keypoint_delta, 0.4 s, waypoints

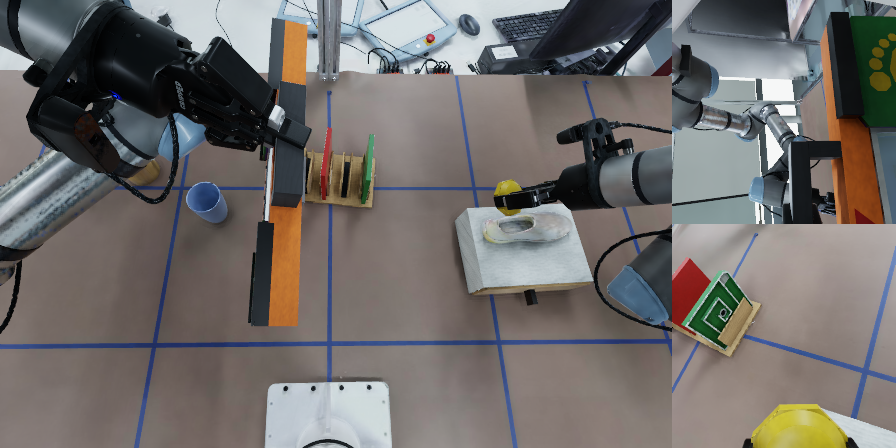R 354 591 279, -38 89 27, 89 27 37, 68. L -35 272 188, 90 30 -31, -28 95 10, 15. Camera 820, 2 94 35, 100 -2 0

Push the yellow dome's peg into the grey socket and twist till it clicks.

R393480513464440507362422517 L500500500505484498496513501
